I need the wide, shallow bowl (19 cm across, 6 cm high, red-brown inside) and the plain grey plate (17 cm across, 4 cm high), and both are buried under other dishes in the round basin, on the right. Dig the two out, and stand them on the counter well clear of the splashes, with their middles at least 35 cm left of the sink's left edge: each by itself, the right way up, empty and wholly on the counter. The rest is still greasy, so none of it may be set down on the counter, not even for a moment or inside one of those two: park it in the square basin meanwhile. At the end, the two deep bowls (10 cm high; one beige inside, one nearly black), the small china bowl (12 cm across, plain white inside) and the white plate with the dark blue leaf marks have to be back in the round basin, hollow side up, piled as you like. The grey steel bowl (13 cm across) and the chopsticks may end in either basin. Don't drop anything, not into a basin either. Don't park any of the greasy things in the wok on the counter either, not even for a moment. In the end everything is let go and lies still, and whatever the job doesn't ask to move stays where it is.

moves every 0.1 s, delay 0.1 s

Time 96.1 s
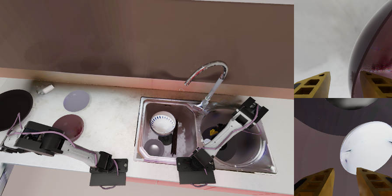C558 R605765341446582482524495403030 L372729320530588537551452572040

R490520501 L486467492502500504500
R490517501 L484458489502500505500
R491513501 L490464490502500504500
R490511500 L494459492502500507500
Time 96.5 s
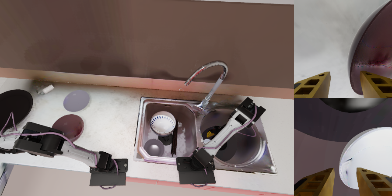C558 R602771340447583482524494403030 L368722318528588538552453571040

R490510500 L497456495502501510500
R489510500 L495454496502501512500
R489508500 L493461497502500512500
R491505501 L493468498502500510500
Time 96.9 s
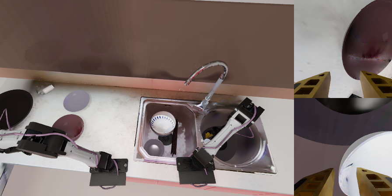C558 R601774339448584482524494403030 L368712316523590538555456571040

R493502501 L495474498502500509500
R493501501 L494475499502500509500
R493500500 L493475499502500510500
R494500500 L493475499502500510500
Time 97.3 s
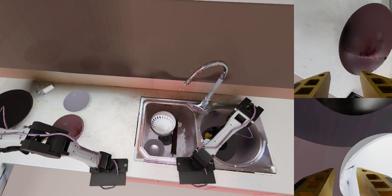C558 R600775340448584482524495403030 L368706316519590538557458571040

R496500500 L493477499502500510500
L493479499502499509500
L492479500502499509500
L492480500502499509500
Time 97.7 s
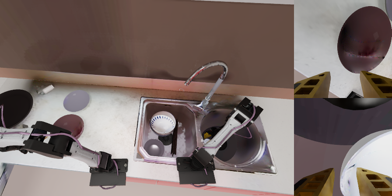C558 R599775339447583483524495403030 L368703316515591539559461570040

L492482500502500508500
L493485500502500507500
L492487500502500506500
L493487500501499506500
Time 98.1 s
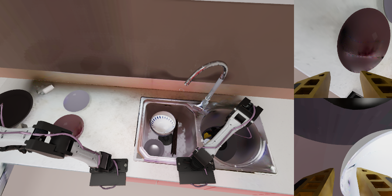C558 R599775339447583483524495403030 L368701316513591539560462570040

L493487500501499506500
L493488500501499506500
L493489500502499506500
L495493500501499504500
